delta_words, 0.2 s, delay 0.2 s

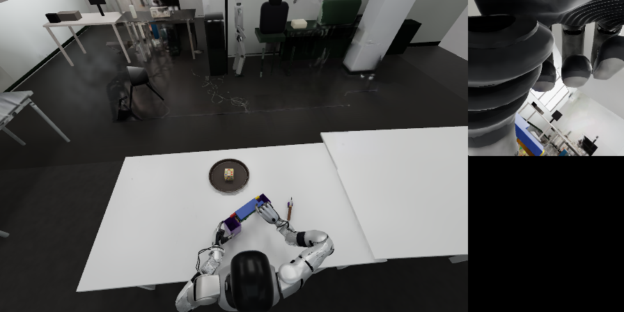R 127 921 421, -16 59 79, 78 56 -26, 46, tips -10 -72 133, -10 -132 132, 4 -79 86, 19 -84 84, 33 -87 74. L -47 1003 335, 77 39 50, -55 1 83, 69, tips -18 59 138, -20 143 131, -1 79 85, 14 83 83, 28 83 77. Camera 1062, -1 77 64, 100 2 0

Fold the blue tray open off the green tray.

R right 2 down 3 away 7 tipaway 11 ccw 9 tipleft 4 close 2m500500500r500500500 L left 1 down 2 tipnear 1 tipleft 1 close 42t500499500i500499500
